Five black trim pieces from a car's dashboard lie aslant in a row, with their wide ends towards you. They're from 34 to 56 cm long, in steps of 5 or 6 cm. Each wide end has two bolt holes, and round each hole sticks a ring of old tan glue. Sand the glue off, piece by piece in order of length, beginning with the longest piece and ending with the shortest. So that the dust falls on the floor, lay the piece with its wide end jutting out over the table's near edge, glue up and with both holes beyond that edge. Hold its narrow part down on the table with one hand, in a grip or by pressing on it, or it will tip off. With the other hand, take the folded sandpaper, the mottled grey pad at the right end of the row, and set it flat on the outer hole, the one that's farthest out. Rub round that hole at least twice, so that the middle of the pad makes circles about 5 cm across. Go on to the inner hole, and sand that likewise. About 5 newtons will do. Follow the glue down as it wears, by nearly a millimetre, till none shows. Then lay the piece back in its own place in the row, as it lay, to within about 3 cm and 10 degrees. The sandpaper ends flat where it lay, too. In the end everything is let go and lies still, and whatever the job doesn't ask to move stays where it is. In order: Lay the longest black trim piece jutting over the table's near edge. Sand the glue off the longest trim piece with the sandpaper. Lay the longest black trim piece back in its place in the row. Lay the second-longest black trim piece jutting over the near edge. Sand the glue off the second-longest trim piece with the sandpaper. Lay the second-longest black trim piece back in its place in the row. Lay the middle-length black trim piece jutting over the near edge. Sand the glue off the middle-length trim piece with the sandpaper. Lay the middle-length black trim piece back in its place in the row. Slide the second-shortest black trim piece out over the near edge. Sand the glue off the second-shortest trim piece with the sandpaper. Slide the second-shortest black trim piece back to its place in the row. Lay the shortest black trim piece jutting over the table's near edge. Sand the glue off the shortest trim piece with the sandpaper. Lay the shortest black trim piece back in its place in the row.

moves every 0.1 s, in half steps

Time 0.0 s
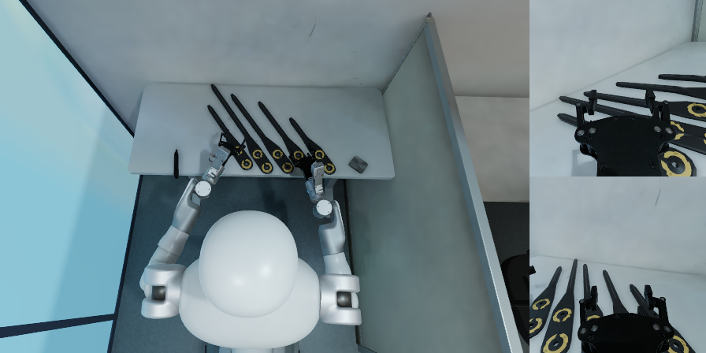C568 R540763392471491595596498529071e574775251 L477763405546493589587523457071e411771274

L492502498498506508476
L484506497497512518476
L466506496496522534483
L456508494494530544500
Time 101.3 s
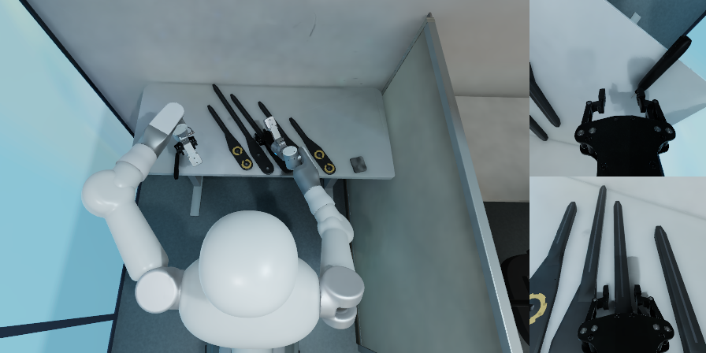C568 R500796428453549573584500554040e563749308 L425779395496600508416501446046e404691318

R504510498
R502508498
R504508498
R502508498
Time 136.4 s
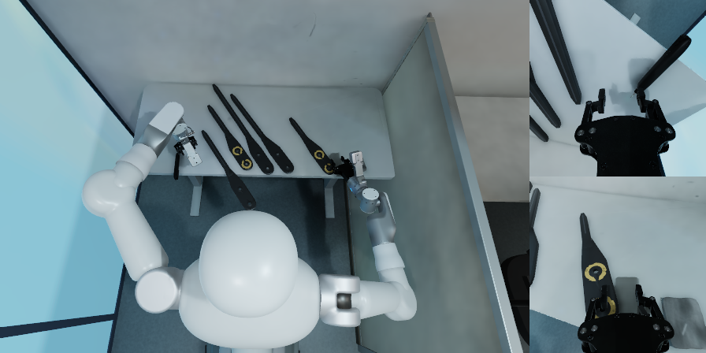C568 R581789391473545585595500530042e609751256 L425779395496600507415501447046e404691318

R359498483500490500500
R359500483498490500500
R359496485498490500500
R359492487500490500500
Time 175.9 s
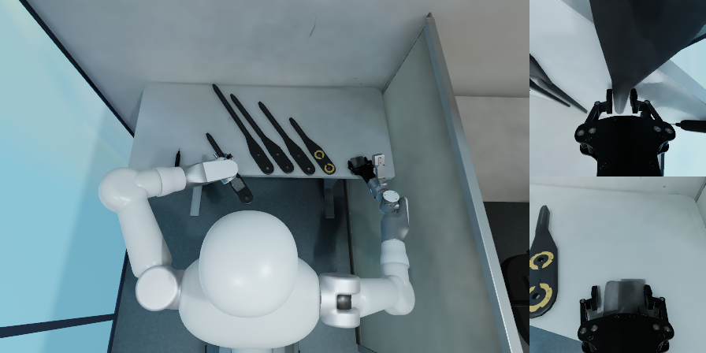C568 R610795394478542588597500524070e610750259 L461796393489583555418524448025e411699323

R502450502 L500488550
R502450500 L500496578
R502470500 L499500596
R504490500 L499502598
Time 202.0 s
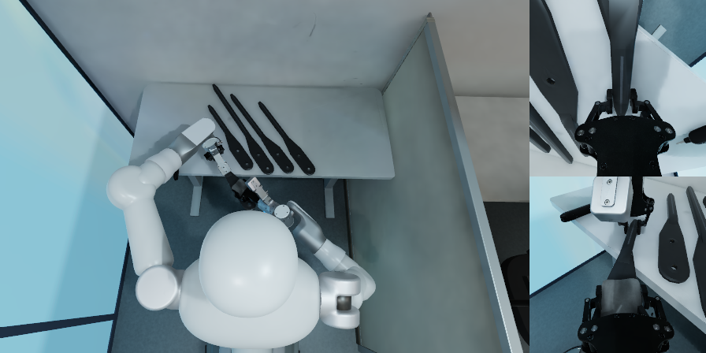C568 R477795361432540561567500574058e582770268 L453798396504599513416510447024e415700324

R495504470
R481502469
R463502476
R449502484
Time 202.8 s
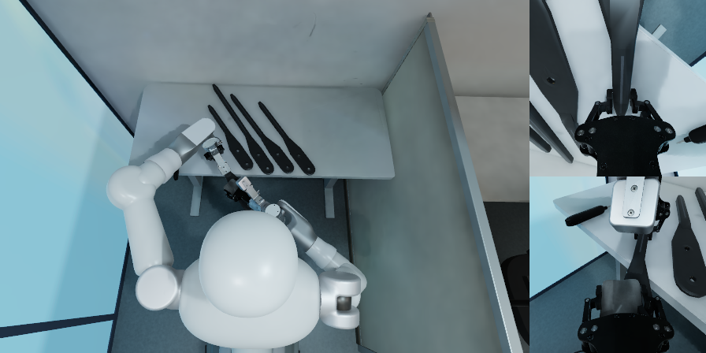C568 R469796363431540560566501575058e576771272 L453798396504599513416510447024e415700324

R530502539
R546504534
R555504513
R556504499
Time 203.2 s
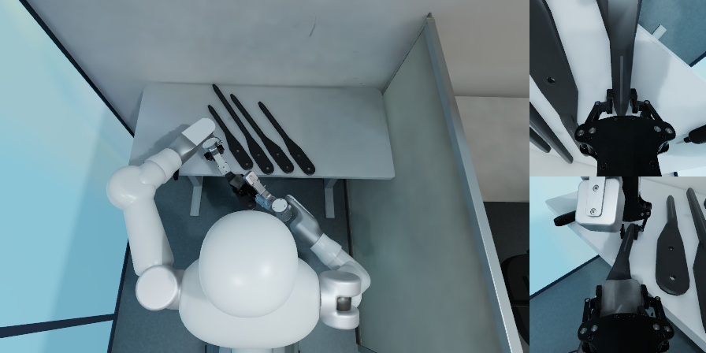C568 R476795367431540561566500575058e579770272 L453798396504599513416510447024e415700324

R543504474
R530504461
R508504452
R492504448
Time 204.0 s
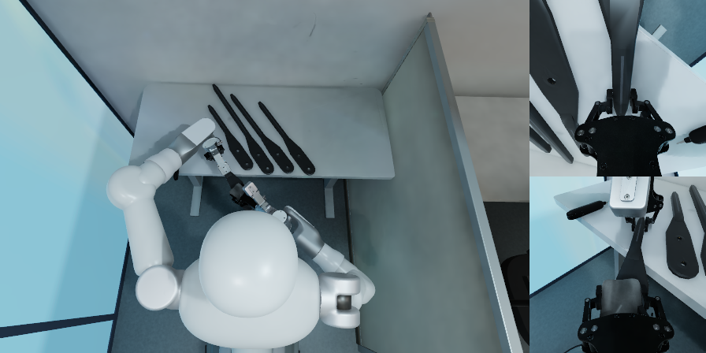C568 R474796357432541561567500574057e581771266 L453798396504599513416511447025e415700324

R457500520e457512520
R470500535e461508526
R492500542
R510502548
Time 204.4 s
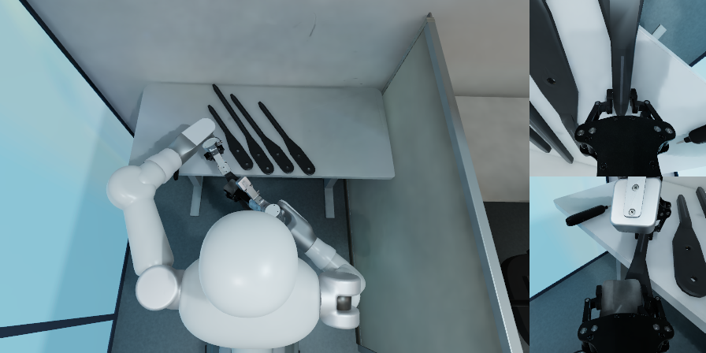C568 R469796363431540560566501575057e575772271 L453798396504599513416510447024e415700324

R532502541
R546502534
R555502513
R556502497
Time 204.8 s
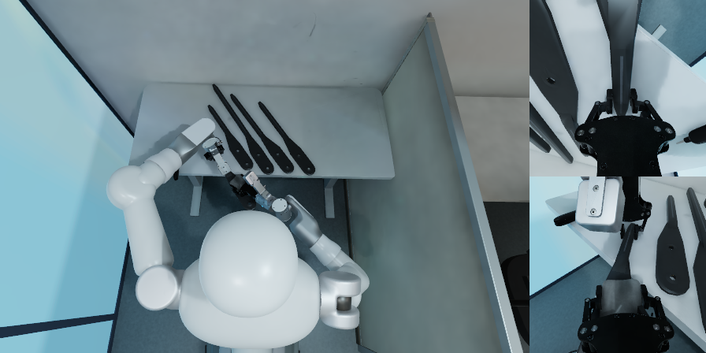C568 R476795367431540561566500575057e579770272 L453798396504599513416510447024e415700324

R543504474
R530504461
R508504452
R492504450
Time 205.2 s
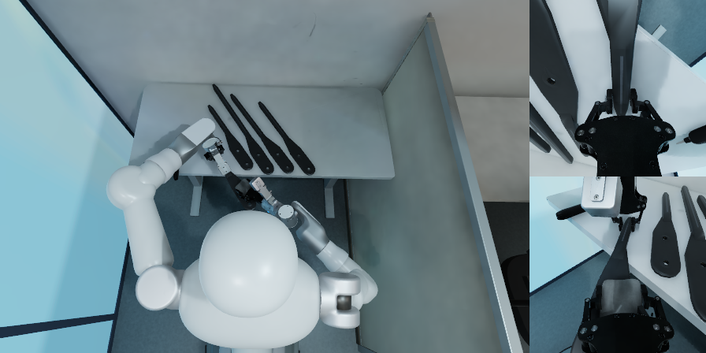C568 R481795361432540562567500574057e583770266 L453798396504599513416510447024e415700324

R470502455
R458502464
R447500480
R446500497
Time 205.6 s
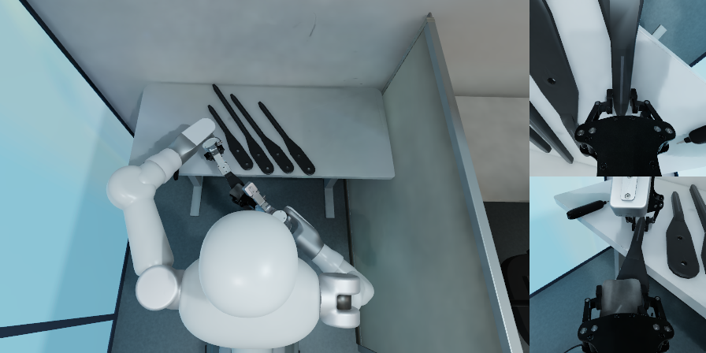C568 R474796357432541561567500574057e580772265 L453798396504599513416511447025e415700324

R457498522
R470498535
R492500544
R508500546
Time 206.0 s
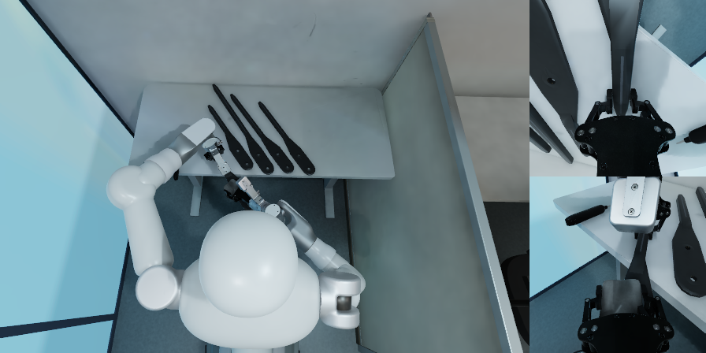C568 R469796363431541560566501575057e575772271 L453798396504599513416510447024e415700324

R530500541
R546502534
R555496513
R556494497
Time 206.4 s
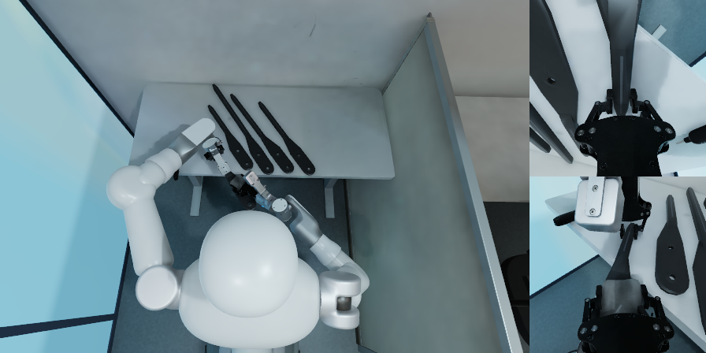C568 R477795367432540561567500575057e578770272 L453798396504599513416510447024e415700324

R534494492
R510496496
hold
R500496498
R500496498
R500496498
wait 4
R498494500
R498490500
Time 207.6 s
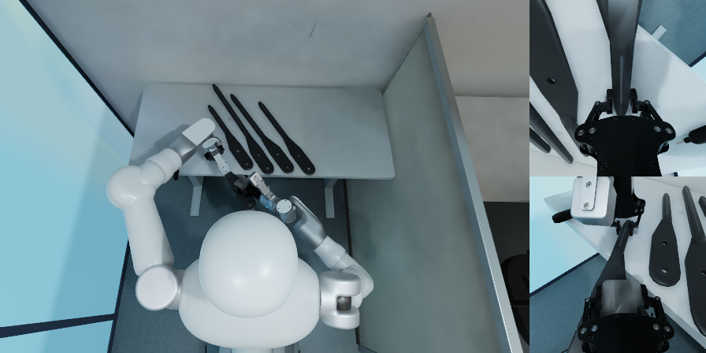C568 R479795366432541561567500575057e581770270 L453798396504599513416510447024e415700324

R500474502
R502456504
R527456511502504500490
R551466516502508500490
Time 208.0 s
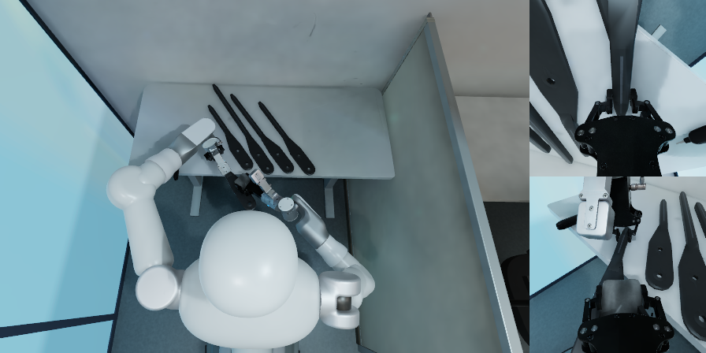C568 R482788367432541561567501574057e584769270 L453798396504599513416510447024e415700324

R595486524502514498490 L498496506
R623494528500518498490 L497490512
R640500533500518498490 L491490530
R638496532502518500490 L488492545
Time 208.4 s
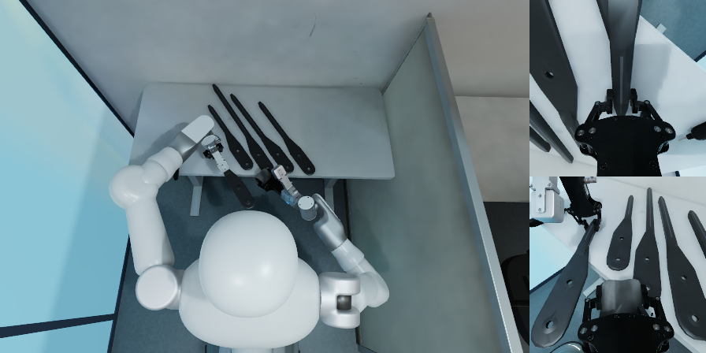C568 R503787371439541567574501567057e593765265 L452798398504599512416510447024e416701325

R642498531500520500490 L488496551
R642500529500518500490 L490496551
R644500531500518498490 L494500538
R644502531500520498490 L497504526
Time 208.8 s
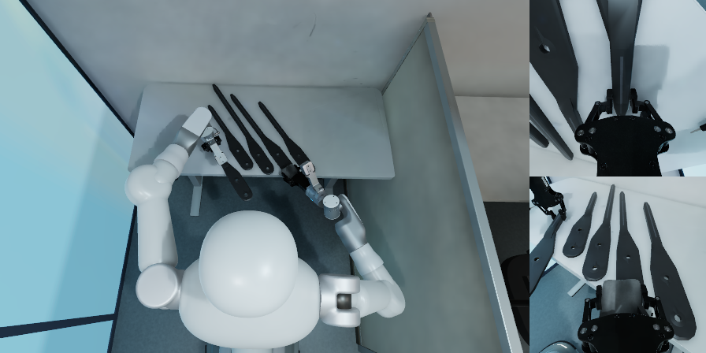C568 R535787378449541575583501556057e603757257 L449798407504599512416510447024e424707327

R644500531500520498490e525476473 L499502512502500500523
R644502529500520498490e521480477 L500496506502500500523
R644500531500520500490 L500492504500500500518
R644502531500520498490 L496494502500498500505
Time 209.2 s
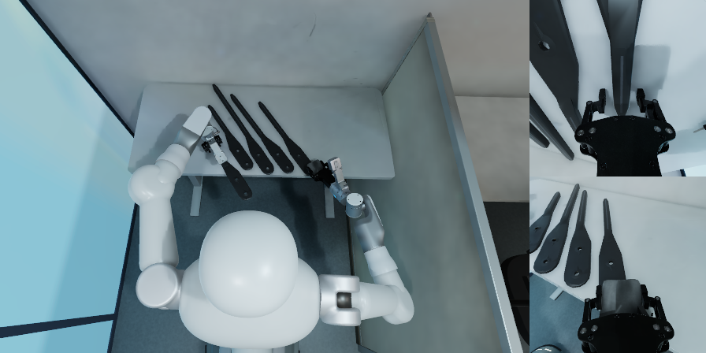C568 R563787384459542581590501545057e608752253 L449798408504599512415510448045e426708327

R646500531500520498490 L500476504
R644500529500518500490 L500458504
R646498531500520500490 L490440502
R646496533500520498490 L480436497500498502500
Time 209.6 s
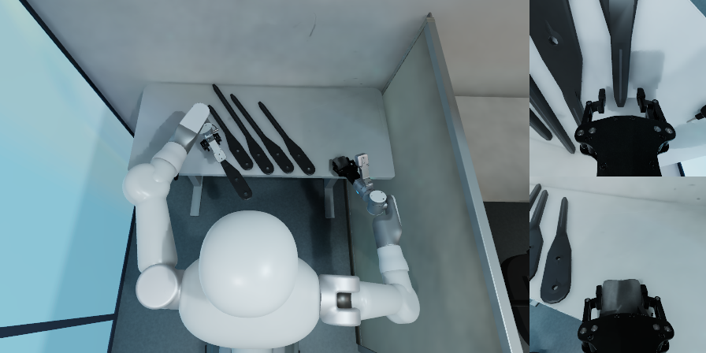C568 R591788389470543585594501533057e611749254 L448791407504599512415509447046e422703326

R626500530502518498490 L449444480498498504500
R611504527502516500490 L426454465498500506500
R567526515500508500490 L404460456496498510500
R530544509 L402458455496498510500
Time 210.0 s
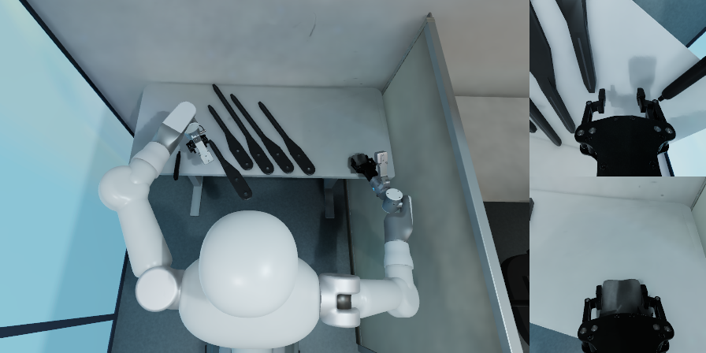C568 R610791393478542588597500525057e611748258 L434783399499600508415503447046e411695322

R504546504 L426466467496498506500
R500536504 L447474478498498504500
R498518504500502500514 L478486491
R498506502500502500514 L490490500
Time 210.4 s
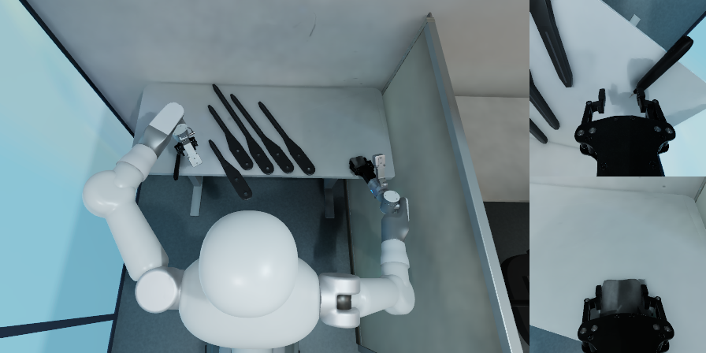C568 R610797394478543588597500525063e609750260 L425780395496600507415500447046e404692318

R498504500500500500512 L498494504
L498494504
L498494504
L498494504
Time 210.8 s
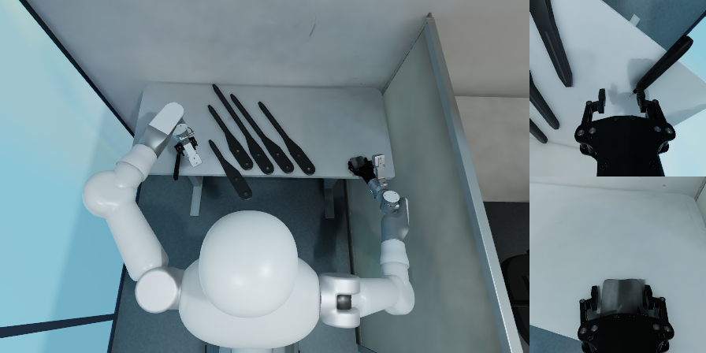C568 R610797393478543588597500525070e609750259 L425780395496600507415500447046e404692318

L498494502
L500496502
hold
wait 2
R502498500494500498500
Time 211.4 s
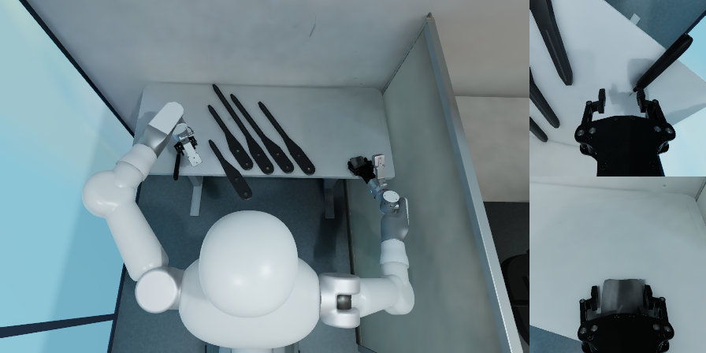C568 R610797394478543587597500525070e610750260 L425779395496600507415500447046e404692318

R502498498486500497500
R502498496474500493500
R504496494463500490500
R504496494457500486500
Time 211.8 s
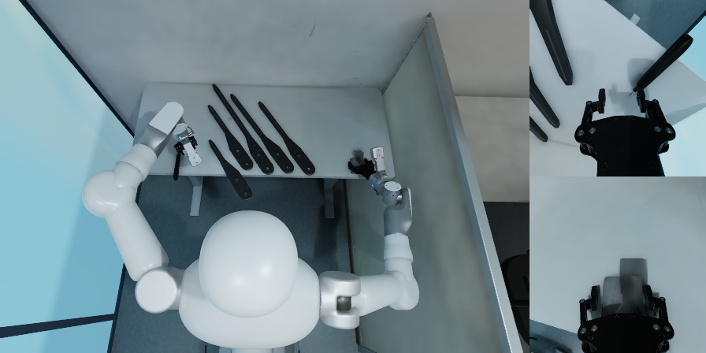C568 R610798392481562576597501524070e611746265 L425779395496600507415500447046e404692318

R504494494455500486500
R500494494453500488500
R504496496455500488500
R500496500457500490500
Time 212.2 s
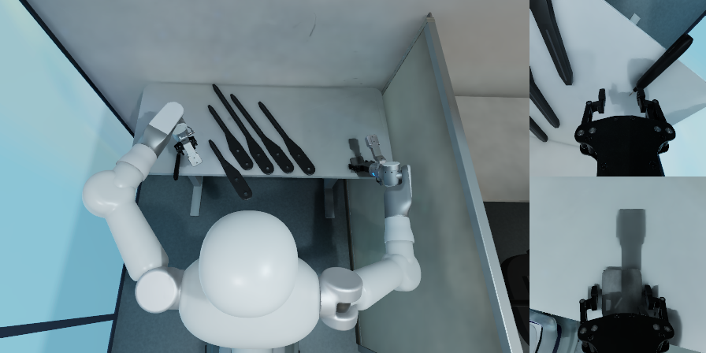C568 R611798390487585551597500524070e611739278 L425779395496600507415500447046e404692318

R500498500459500490500
R500496500470500491500
R502496502480500495500
R502498502492500498476
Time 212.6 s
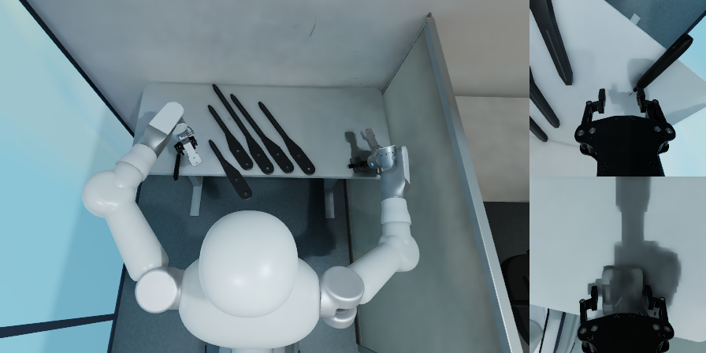C568 R611798390491594533597500525067e608733290 L425779395496600507415500447046e404692318

R500498502498500500476
R500500498500502500484
R500500498500502500490
R500500500500492500490e508482502
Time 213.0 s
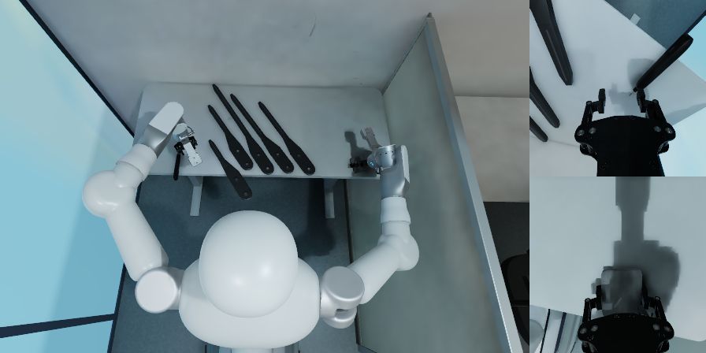C568 R610798390491594533597500525057e608732290 L425779395496600507415500447046e404692318

R502498500500484500490e508474504
R504496498500472498490
R504494498500462500490
R508494498498458500490
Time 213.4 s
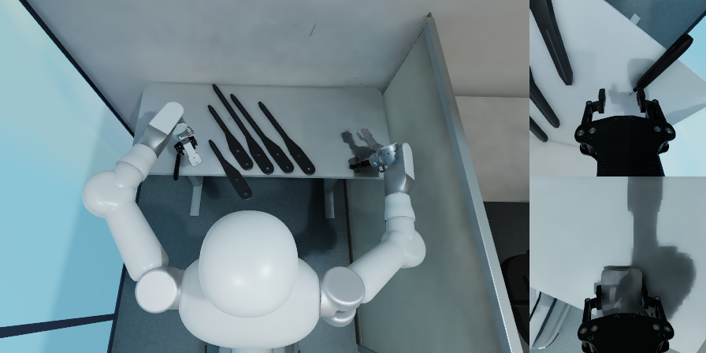C568 R610798390483594530588500547057e608726293 L425779395496600507415500447046e404692318

R508496500500456498490
R502500502500456498490
R502504500500458500490
R502502502500470500490
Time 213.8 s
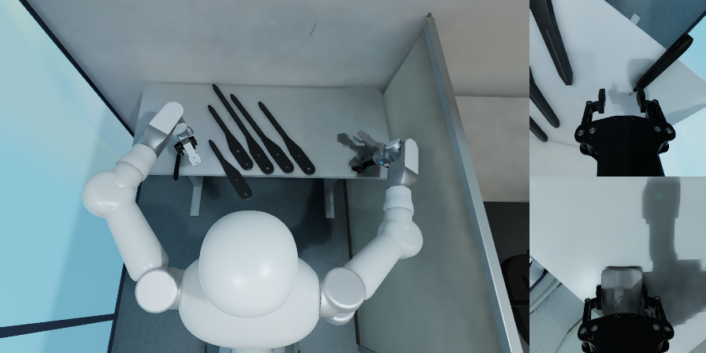C568 R611798390475594524569500572057e605723298 L425779395496600507415500447046e404692318

R502502502500482500490
R500500502500492500490
hold
R500500500500500500515
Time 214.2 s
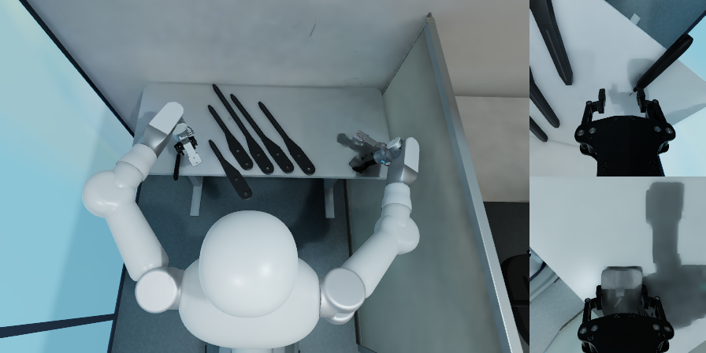C568 R611798390474594522565500576057e602723301 L425779395496600507415500447046e404692318

R500500498500500500515
R500500498500500500511e500488502
Re500488504
R508500500
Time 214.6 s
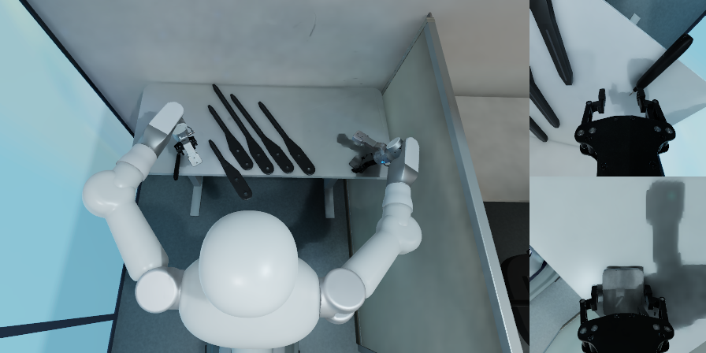C568 R611798390474594522565500576070e603721301 L425779395496600507415500447046e404692318

hold
hold
hold
hold
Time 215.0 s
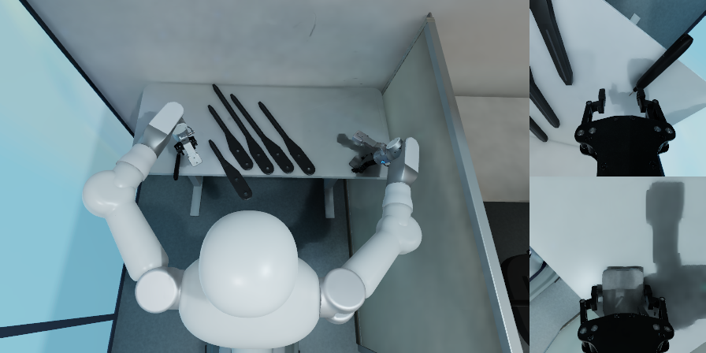C568 R611798390474594522565500576070e603721301 L425779395496600507415500447046e404692318

hold
hold
hold
R500478500
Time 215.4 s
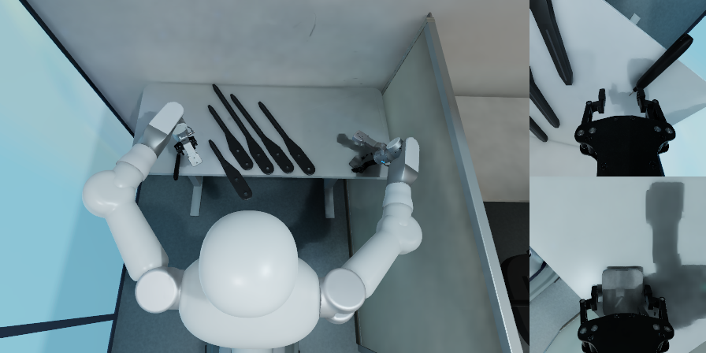C568 R611798390474594522565500576070e603721301 L425779395496600507415500447046e404692318

R500456500
R482450501500500502472
R464456500502502504472
R418476498506502508481
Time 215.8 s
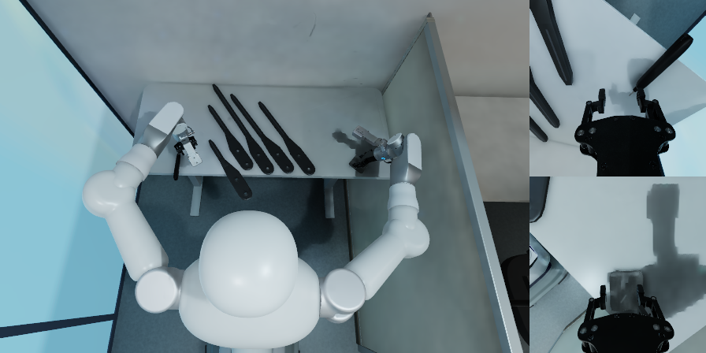C568 R606789390473593525567500575045e607719297 L425779395496600507415500447046e404692318

R388492497512504509500
R363506492513504511500
R359506491513506513500
R355506491513504513500
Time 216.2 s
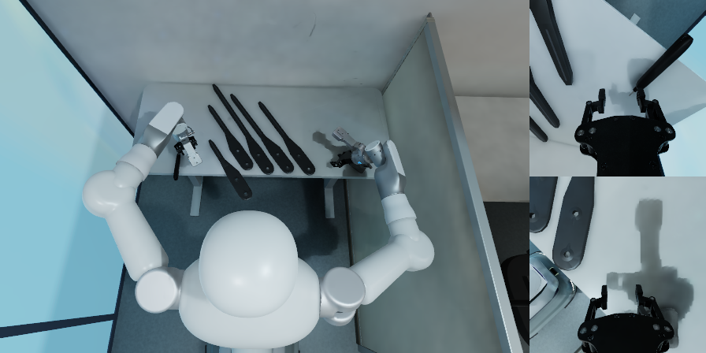C568 R579788390467588536571497571043e611724289 L425779395496600507415500447046e404692318

R355506491511504512500
R355506491511506512500
R349506491513504513500
R351508489513504513500
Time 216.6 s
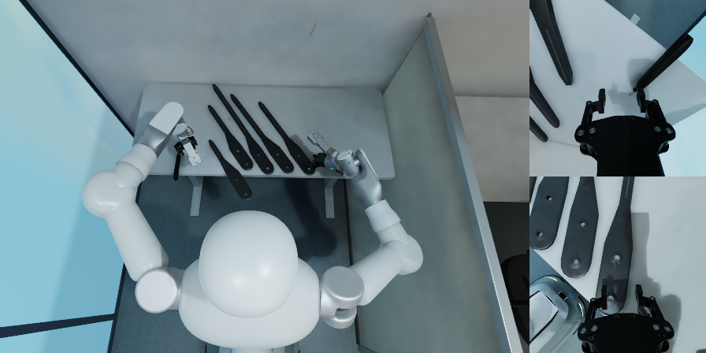C568 R551789390463581546574496567043e608734288 L425779395496600507415500447046e404692318

R349506489513504515500
R349504491513506515500e450562510
R353506491511506514500e441560513
R351506491513504513500
